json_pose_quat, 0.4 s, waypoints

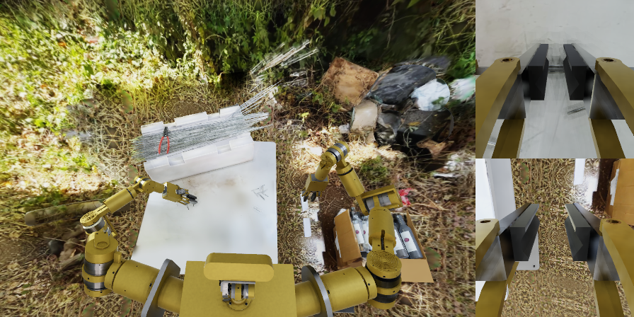R 447 -341 199, 0 0 -100, 1 -100 0, 25. L 502 284 18, 12 -56 -82, -98 -21 0, 14. Camera -131 -9 1462, 54 3 -84, 3 -100 -1
{"right": {"position": [0.447, -0.341, 0.199], "rotation": [0.002, 1.000, 0.003, -0.002], "gripper": 0.025}, "left": {"position": [0.502, 0.284, 0.018], "rotation": [0.190, 0.742, -0.598, 0.235], "gripper": 0.014}}

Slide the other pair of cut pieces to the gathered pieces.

{"right": {"position": [0.447, -0.340, 0.199], "gripper": 0.026}, "left": {"position": [0.497, 0.292, 0.049], "rotation": [0.184, 0.757, -0.587, 0.221], "gripper": 0.040}}
